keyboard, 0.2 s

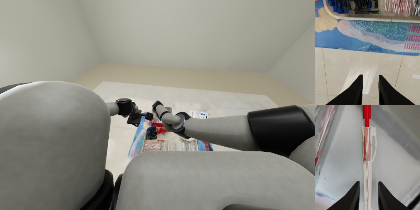R 60 667 485, 16 96 23, 79 -26 55, 19. L -135 505 317, 1 100 -3, -6 -3 -100, 16. Base. Camera 687, 0 71 70, 100 0 0

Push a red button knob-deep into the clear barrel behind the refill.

R> a1 r2 s3 L> r1 s1 x1
